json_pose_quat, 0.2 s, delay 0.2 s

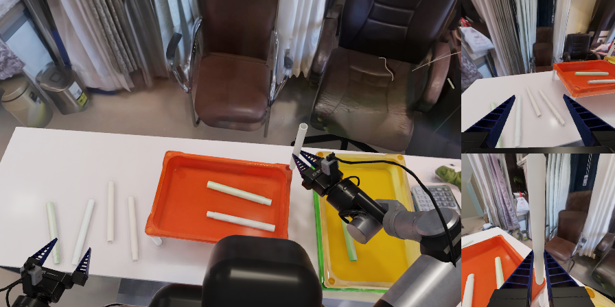R 530 -152 282, 73 68 -4, 68 -73 -2, 21. L 209 475 249, 97 -19 -17, -19 -98 0, 103. Camera 7 2 1204, 48 5 -87, 8 -100 -1
{"right": {"position": [0.530, -0.152, 0.282], "rotation": [0.259, -0.675, -0.258, -0.641], "gripper": 0.021}, "left": {"position": [0.209, 0.475, 0.249], "rotation": [0.061, 0.761, -0.073, 0.642], "gripper": 0.103}}

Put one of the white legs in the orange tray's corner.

{"right": {"position": [0.542, -0.140, 0.266], "rotation": [0.262, -0.657, -0.266, -0.655], "gripper": 0.000}}
